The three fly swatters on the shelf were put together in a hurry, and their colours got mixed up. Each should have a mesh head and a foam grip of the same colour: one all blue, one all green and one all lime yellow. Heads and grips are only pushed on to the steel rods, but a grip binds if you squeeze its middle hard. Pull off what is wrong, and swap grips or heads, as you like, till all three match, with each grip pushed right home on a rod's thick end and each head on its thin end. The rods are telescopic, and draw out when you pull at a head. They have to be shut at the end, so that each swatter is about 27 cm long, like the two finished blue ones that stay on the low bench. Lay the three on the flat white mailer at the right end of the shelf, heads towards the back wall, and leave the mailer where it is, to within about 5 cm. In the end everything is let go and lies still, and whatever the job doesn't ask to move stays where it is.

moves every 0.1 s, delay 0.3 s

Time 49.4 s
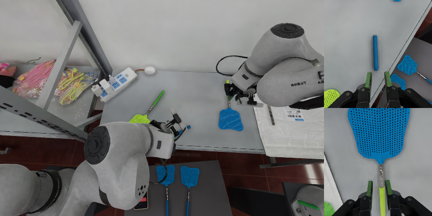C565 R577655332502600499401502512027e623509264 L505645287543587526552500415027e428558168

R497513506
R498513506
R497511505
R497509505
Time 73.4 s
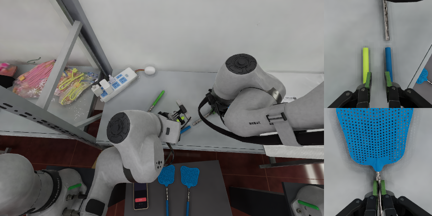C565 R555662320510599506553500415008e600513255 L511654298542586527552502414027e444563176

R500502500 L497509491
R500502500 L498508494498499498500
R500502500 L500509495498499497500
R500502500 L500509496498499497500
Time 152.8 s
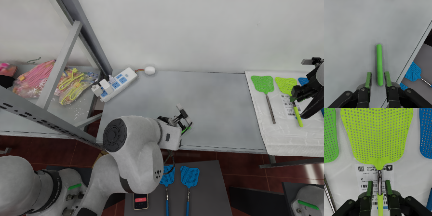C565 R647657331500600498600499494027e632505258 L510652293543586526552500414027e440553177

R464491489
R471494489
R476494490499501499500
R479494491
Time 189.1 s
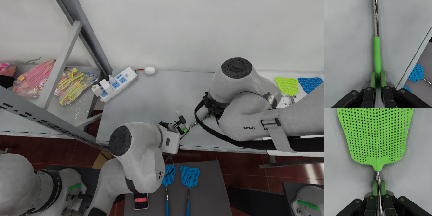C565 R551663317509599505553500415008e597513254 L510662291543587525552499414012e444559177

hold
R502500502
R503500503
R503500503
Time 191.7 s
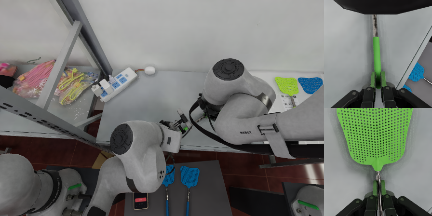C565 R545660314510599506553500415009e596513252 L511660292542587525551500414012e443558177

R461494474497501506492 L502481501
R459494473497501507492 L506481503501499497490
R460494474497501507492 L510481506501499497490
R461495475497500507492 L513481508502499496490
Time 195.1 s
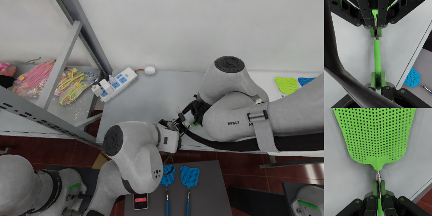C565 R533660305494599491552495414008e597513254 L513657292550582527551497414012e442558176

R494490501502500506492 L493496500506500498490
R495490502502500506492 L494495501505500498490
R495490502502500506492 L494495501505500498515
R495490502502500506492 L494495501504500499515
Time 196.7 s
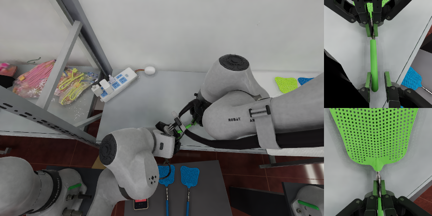C565 R531659305489599491552498415008e599513255 L512658291553579530551498414027e439561173

R537492515501497501492 L490467497499499501500
R534493512501497501492 L489472496498499502500
R539493509501494501492 L486479491495498505500
R543494507502490500492 L483487489493498508500
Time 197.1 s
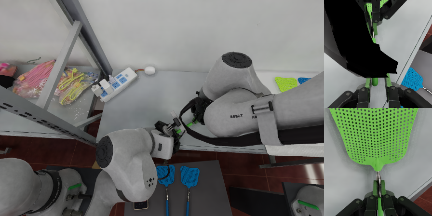C565 R533658307489599491553499415008e600512255 L511654291554578532550501414027e436561171

R547495506502487500492 L481489488492497509500
R552495507502485499492 L483492490492497508500
R555495507502484499492 L485495491492497507500
R556495507503483499492 L486497492493497506500
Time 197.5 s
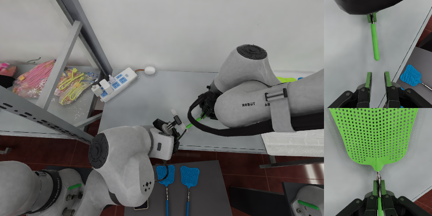C565 R543657312489599492558500418008e604510255 L509647290550581531550503413027e432556171

R557495506502482499492 L489499494495497504500
R556494506503481498492 L491499496496498502500
R556494506503481498492 L493499497497498502500
R555494506502481498492 L493499499497498502500
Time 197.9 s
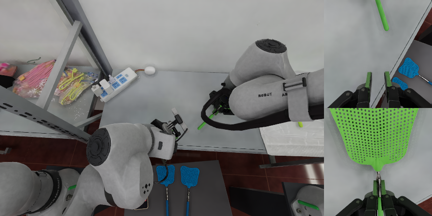C565 R556656316490599492569501428008e610508255 L507646288545585528550502413027e430550172

R555495505502482499492 L494498499498498501500
R555495505502482499492 L494498499498497501500
R555495505502481498492 L494498499498497501500
R555495506502481498492 L494498500498498501500e499485507
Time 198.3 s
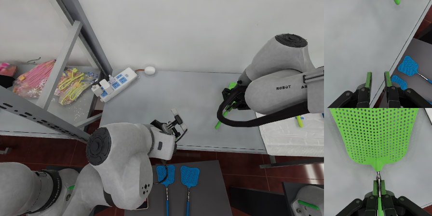C565 R569655320493600493579502439008e614507255 L506646287544586527550501413027e430549173

R554495506502481498492 L494498500498498501500e499485507
R553495505502481499492 L494498500498498501500
R553495505502481499492 L494498501498498501500
R553495505502481499492 L494498501498498501500
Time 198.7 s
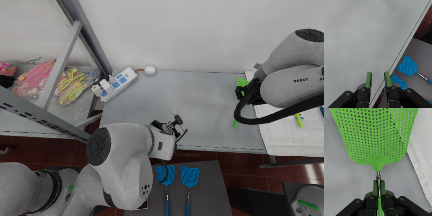C565 R584655324495600494588502453008e619505254 L506646287544586527550501413027e430549172

R553496506503482498492 L494498501498498501500
R550497505503482498492 L494498501
R545498505503484499492 L494498501
R533498502502487499492 L495498501
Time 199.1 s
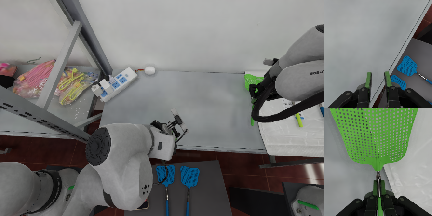C565 R599654328497600495595501469008e623504254 L506646286544586526550501414027e430548173

R526503502502489500492 L497499500
R521507501503491500492
R519510500503492500492
R516511500502493499492
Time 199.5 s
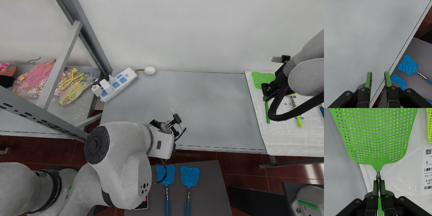C565 R613654331499600496599500485008e627504254 L505645287543586526551500414027e430546174

R512513500502495499492
R508515500502497499492
R506516500502498500492
R505517500
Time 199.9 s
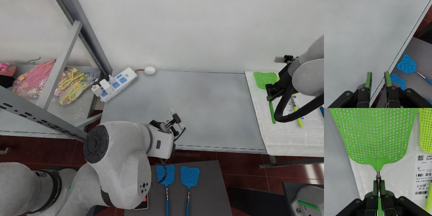C565 R618655331500600497600500491008e628504255 L504645286543587525551499414027e429544174

R504515500
R503514500
R502512500
R501510500
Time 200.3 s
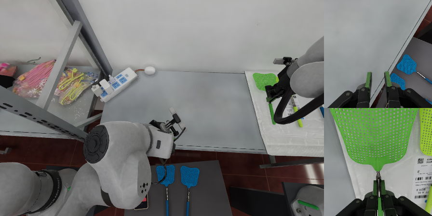C565 R619657331500600498600500492008e627505257 L504645286543587525552499414027e429544174

R501508500 Le501497502
R501507501 Le501497502
R501506501
R501505501
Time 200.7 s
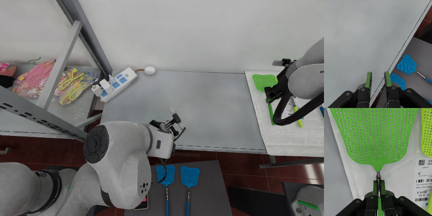C565 R619659331500600498600499492008e627506259 L504645286543587525552500414027e429544175

R500505501
R500505501
R500505501
R500505501
R500505501
R501505500
R501505499
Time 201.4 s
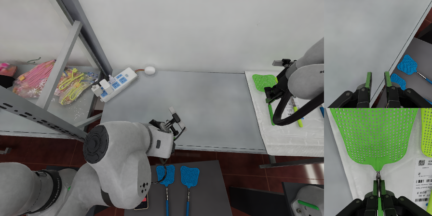C565 R619659331500600498600499492008e627506259 L504645287543587526552500415027e430544175

R501503498
R501502498
R501502498
R501502498
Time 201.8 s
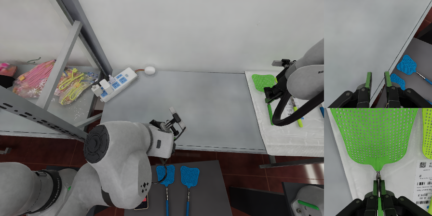C565 R619660332500600499600500493008e626506260 L505645287543587525552499415027e430543175

R501502498
R501502498
R501502498
R500501498
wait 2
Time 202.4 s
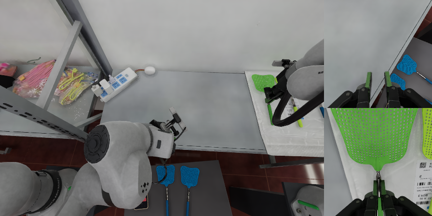C565 R619660331500600499600500493008e626506260 L505645287543587526552500414027e430543175

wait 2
R500500500499499499519
R500500500500500499519
R500500500500500499519
R500499501500500500510
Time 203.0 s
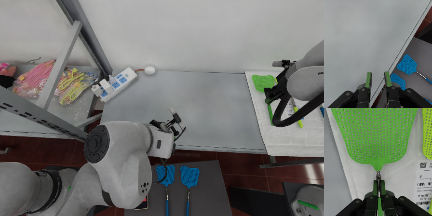C565 R619661331500600499600500493008e626506260 L504645287543587526552500414027e430543175

R499498502
R499498502
R499497503
R499497503
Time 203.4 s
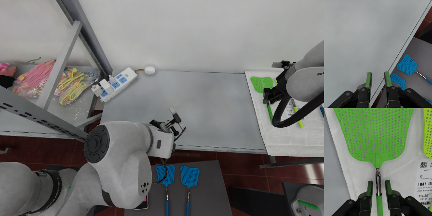C565 R620661330500600499600500493027e626507260 L504645287543587526552500414027e430543175

R499497503
R499497503
R499497503
R499497503
R500492502
R500487502
R501473501
R503460500
R510446494501500499500
R518436489502500499500
R527430482504501499500
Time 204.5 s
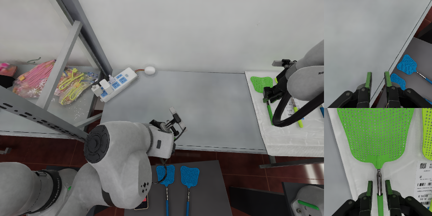C565 R619659332499600500600501493027e627506258 L504645287543587526552500414027e430543175

R532428476505502499500
R534430472505502499500
R533433470505502499500
R526447472504502499500
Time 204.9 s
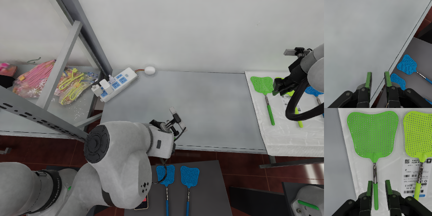C565 R623644333500600504600500495027e632501245 L504645287543587526552500414027e430543175

R520459475503502499500
R512476479
R507488484
R505496487
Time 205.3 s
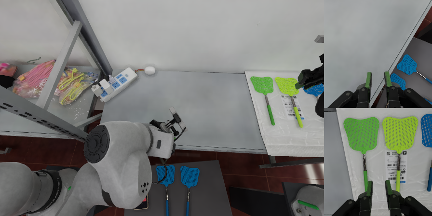C565 R631628330500600510600500495027e638498226 L504645287543587526552500414027e430543175

R504499489497501499500
R505500490497501499500
R505499491497501499500
R505499492497501499500
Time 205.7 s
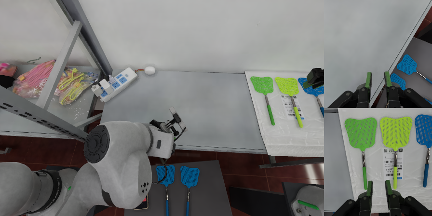C565 R633622327500599513600501494027e640499217 L504645287543587526552500414027e430543175

R504499492497501499500
R504499492497501499500
R504499492497501499500
R504499492
R504498492
R504498494
R502497496
R500497498
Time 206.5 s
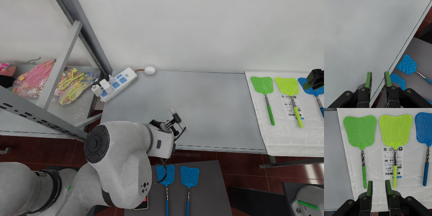C565 R633623326500599512600501494027e640499217 L505645287543587526552500414027e430543175

R499497498
R499497498
R499497498
R499497498
R499497498
R499497499
R499498499
R499499500
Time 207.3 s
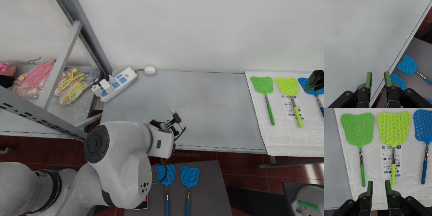C565 R634623325501599510600500494027e641499216 L505645287543587526552500414027e430543175

hold
hold
hold
hold
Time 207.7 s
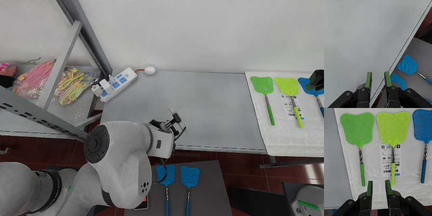C565 R634622325501599510600500494027e641499215 L505645287543587526552500414027e430544175

hold
hold
hold
hold
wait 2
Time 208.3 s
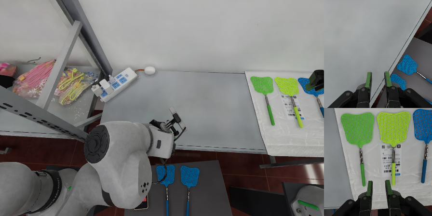C565 R634622325501599510600500494027e641499215 L505645287543587526552500414027e430544175

hold
hold
hold
hold
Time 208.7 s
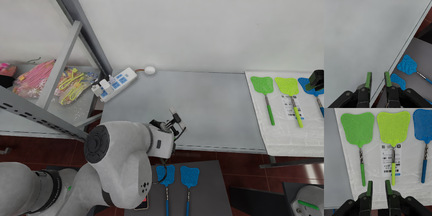C565 R634622325501599510600500493027e641499215 L505645287543587526552500414027e430544175

done
